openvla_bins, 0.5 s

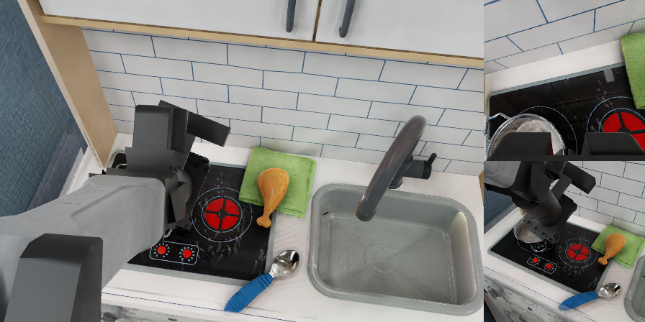R -106 72 668, 2 -2 100, 93 37 -1, 5. Camera 679, 0 -56 -83

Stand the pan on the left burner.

128 128 128 129 128 127 0
